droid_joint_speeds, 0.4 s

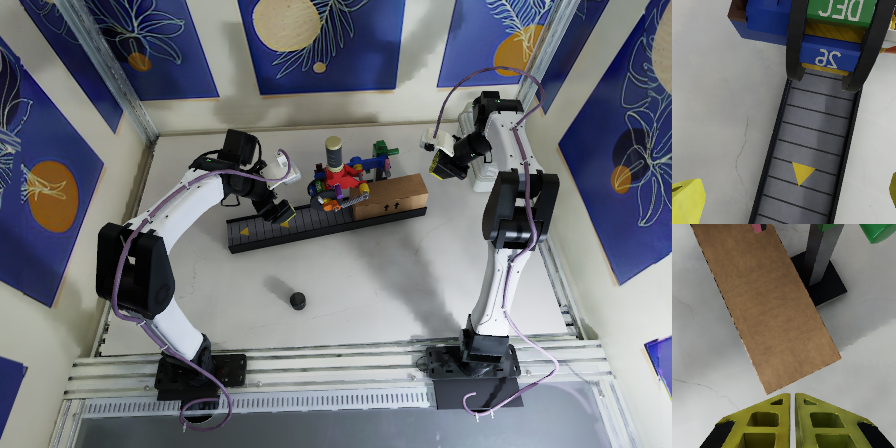R joints -7 120 111 -74 -34 -80, 437 -264 162, 15 54 -83, 96 -26 1, 0. L joints -19 97 77 -40 18 42, 380 120 162, 35 -45 -82, -88 -45 -12, 92. Camera -196 -23 941, 53 1 -85, -3 -100 -3

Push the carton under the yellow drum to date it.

[-0.15, 0.23, -0.13, 0.20, -0.09, -0.29, 1.00, 0.14, 0.35, 0.40, -0.51, 0.02, 0.55, 0.00]
